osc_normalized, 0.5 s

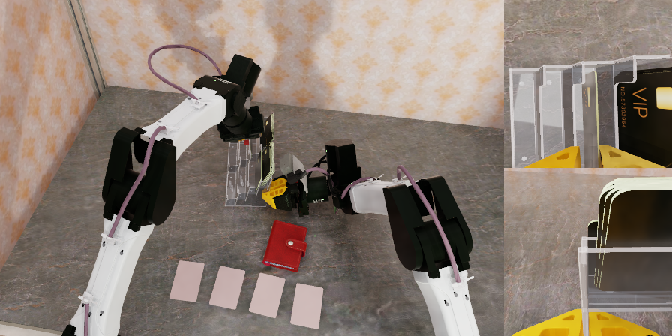R 436 72 44, -14 97 -20, 99 15 2, 2. L 565 136 98, 48 -15 -87, 15 -96 24, 10. Camera -193 -1 868, 64 11 -76, 17 -99 0

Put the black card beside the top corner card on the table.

[0.000, 0.000, 0.000, 0.000, 0.000, 0.000, 1.00, 0.002, 0.002, 0.002, 0.010, 0.000, -0.001, 1.00]
